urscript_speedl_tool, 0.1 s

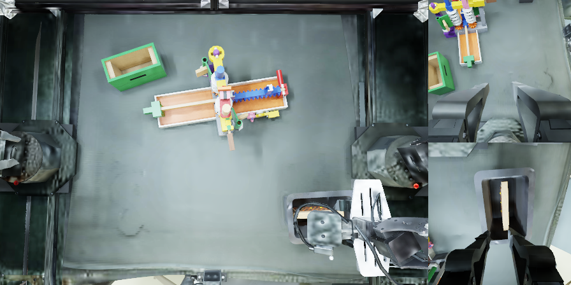R 248 527 -110, -9 100 -5, -1 -5 -100, 23. L -316 398 18, 69 73 -1, -2 0 -100, 26. Camera 717, 0 100 7, 100 0 0

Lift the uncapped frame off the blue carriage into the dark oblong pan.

speedl(in_tool([-0.023, -0.095, -0.146, -0.16, -0.55, 0.32]), a=5) # right
rq_move(158) # right
speedl(in_tool([0.000, 0.000, 0.000, 0.00, 0.00, 0.00]), a=5) # left
rq_move(151) # left
